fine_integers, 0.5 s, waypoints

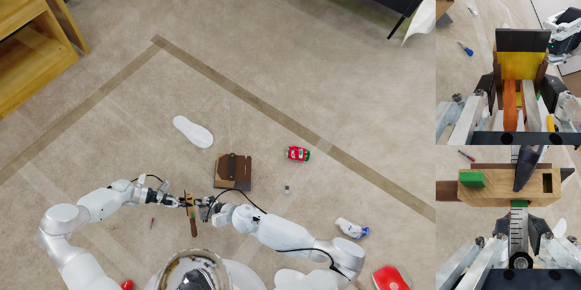R 405 35 250, 39 64 -66, 80 11 58, 18. L 398 65 252, -13 -96 -26, -55 -15 82, 44. Camera 80 -30 1531, 43 -2 -90, -1 -100 2
40488,3471,25003,-16167,-23019,-12663,1770,39796,6541,25172,17330,-6150,2954,4389

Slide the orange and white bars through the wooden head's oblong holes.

40479,3429,24979,-16148,-23013,-12663,3004,39797,6505,25167,17321,-6156,2960,0
